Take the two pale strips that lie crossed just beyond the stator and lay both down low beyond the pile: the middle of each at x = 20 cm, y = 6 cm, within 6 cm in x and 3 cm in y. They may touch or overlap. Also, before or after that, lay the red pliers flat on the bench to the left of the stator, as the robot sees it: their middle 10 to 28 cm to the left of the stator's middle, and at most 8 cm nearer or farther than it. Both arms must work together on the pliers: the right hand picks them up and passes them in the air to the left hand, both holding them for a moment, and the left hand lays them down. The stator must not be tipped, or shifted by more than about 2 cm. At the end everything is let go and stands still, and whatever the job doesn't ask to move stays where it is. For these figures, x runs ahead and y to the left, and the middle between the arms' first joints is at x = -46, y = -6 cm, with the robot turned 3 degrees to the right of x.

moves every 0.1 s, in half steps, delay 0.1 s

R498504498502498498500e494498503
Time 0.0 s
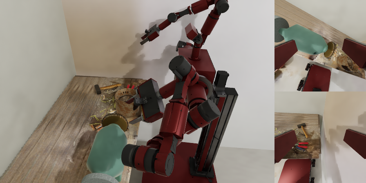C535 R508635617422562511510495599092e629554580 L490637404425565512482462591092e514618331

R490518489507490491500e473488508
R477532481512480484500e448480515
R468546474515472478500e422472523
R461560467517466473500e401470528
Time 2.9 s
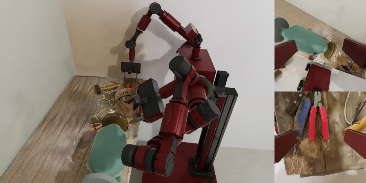C535 R485710589493594467402499518068e529572612 L490637404425565512482462591092e514618331

R490508503500496500464
R490508503500496500477
R490512501500496500493
R488514502500496500500
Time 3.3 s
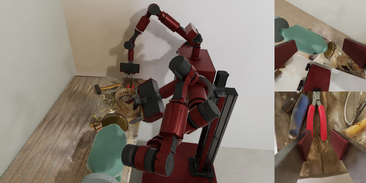C535 R483712589494594467401499515034e526575612 L490637404425565512482462591092e514618331

R490518499
R493524495500498500500
R497530490
R498532488
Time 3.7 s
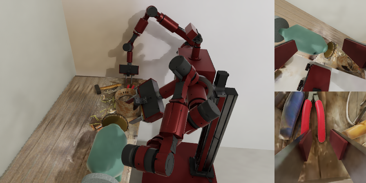C535 R481716589495594466401499513034e523578613 L490637404425565512482462591092e514618331

R499528490
R499526492
R499514494500498498467
R500502498500498498467
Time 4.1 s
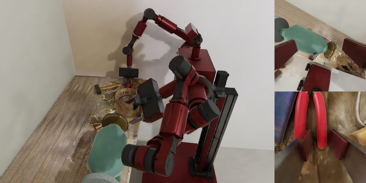C535 R481722587495594466401499513026e520582612 L490637404425565512482462591092e514618331

R500500500500500500482
R500500500500500502482
R502500500500500500482
hold
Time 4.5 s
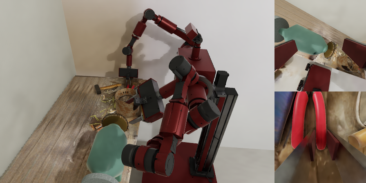C535 R480722587495594466401499513019e520582612 L490637404425565512482462591092e514618331

hold
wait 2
R500478500
R500454500
R504422499
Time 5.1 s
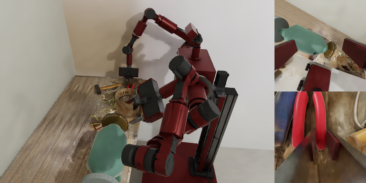C535 R481718587496594466401500512019e524578611 L490637404425565512482462591092e514618331

R510400499
R514392486
R519392475
R521408449500498502490
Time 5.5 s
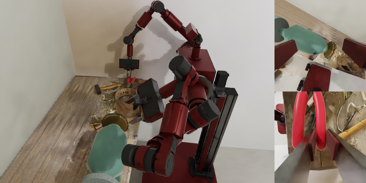C535 R483698585495594466401500513019e535567607 L490637404425565512482462591092e514618331

R522420426
R522448408500496500490
R520472396
R519488392
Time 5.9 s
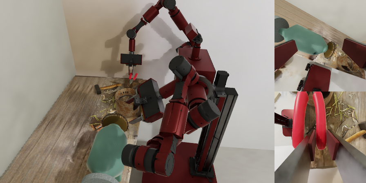C535 R488684567496594466401499511019e547559594 L490637404425565512482462591092e514618331

R517496391
R517500389
R517500389500496502490
R515500393
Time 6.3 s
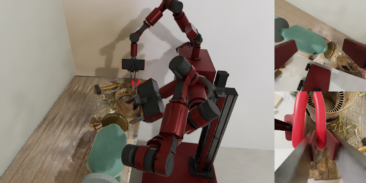C535 R492683543496594465401500510019e552560578 L490637404425565512482462591092e514618331

R516502395
R513502419
R510500442
R506500471
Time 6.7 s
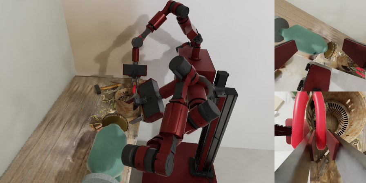C535 R495683523496594465400499509019e556562565 L490637404425565512482462591092e514618331

R501500494
hold
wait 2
L501502508500502498500e497496505
L504506530501504490500e488482516
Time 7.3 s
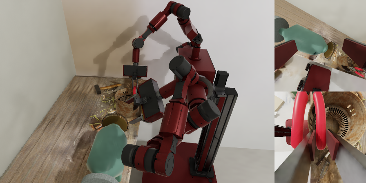C535 R495682521496594465400499509019e557563563 L490637405425565513482462591092e513618332

L510512557503506477500e478462531
L519520582504506469500e470446549
L530526601503504461500e465432565
L540530612502500453500e463422584
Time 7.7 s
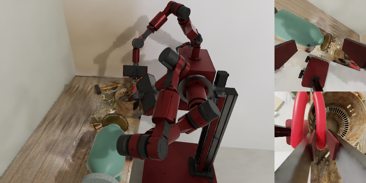C535 R495682521496594465400499509019e557563563 L494641422443580517477464591092e507607343

L547534619501492447500e465416598
L552538624499482446500e471412613
L552542628495472448500e479410628
L546546627493462452500e489416637
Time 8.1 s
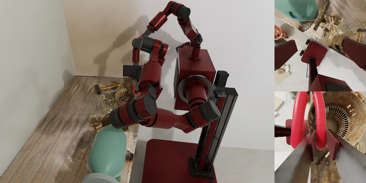C535 R495682521496594465400499509019e557563563 L504648445474595514457476587092e502591362

L534550629494452458500e497426642
L517554623493442467500e507436640
L500558615493440477500e517446639
L480560606494440487500e522458632
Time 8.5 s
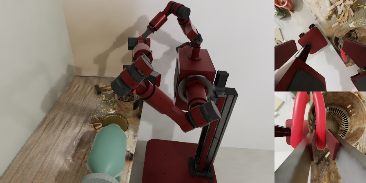C535 R495682521496594465400499509019e557563563 L509660473499600505422496562092e501576391

L464558590495442493500e526470617
L456552575498448498500e526478603
L456544559498458502500e523486582
L463532539499470504500e517494562
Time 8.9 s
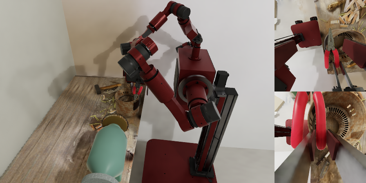C535 R495682521496594465400499509019e557563563 L502671491503600503403502525092e506570415

L475518522501482504500e511496535
L491506507e504498512
hold
hold
